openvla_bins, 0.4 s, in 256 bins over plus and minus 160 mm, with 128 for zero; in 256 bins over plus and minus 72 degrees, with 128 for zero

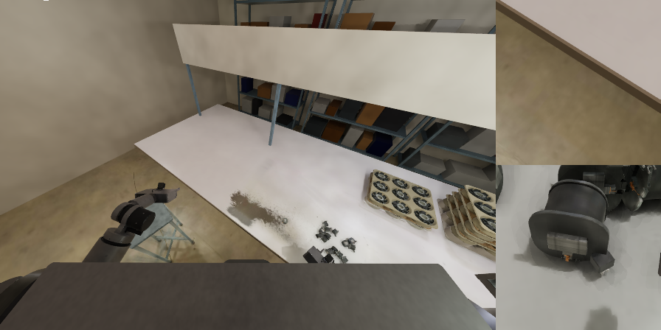R 412 470 717, 68 7 73, 55 60 -58, 51. L -425 133 762, 1 -9 100, 100 1 -1, 78. Base. Camera 890, 1 -69 -72

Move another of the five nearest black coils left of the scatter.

138 131 143 128 134 134 164 128 128 128 128 128 128 251 128 128 128
